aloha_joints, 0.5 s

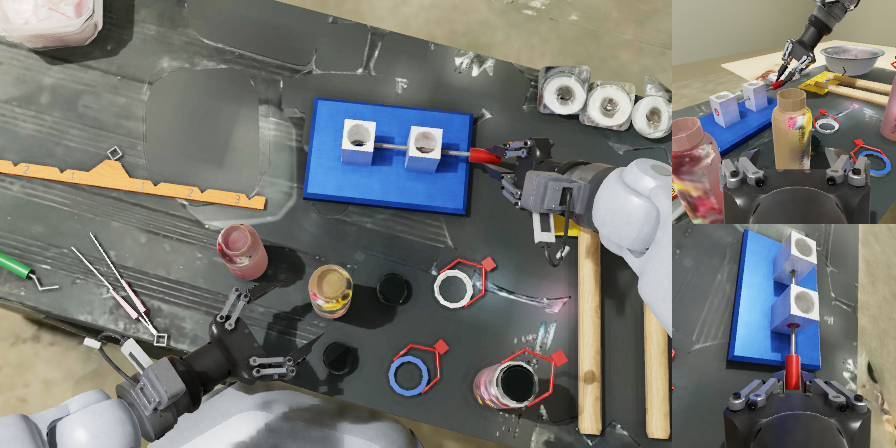R joints -13 55 -64 57 4 8 -22, 542 -139 65, 35 49 -80, 87 14 47, 19. L joints 80 -52 19 -87 -15 -18 -11, 274 51 103, 69 -58 -42, -64 -77 0, 82. Camera 165 -23 1134, 21 6 -98, 26 -97 0
[1.396, -0.913, 0.326, -1.524, -0.256, -0.320, -0.193, 0.91, -0.221, 0.965, -1.110, 0.994, 0.075, 0.143, -0.380, 0.21]

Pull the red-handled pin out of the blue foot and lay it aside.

[1.396, -0.913, 0.326, -1.524, -0.256, -0.320, -0.193, 0.92, -0.213, 0.928, -1.110, 0.914, 0.077, 0.256, -0.396, 0.00]
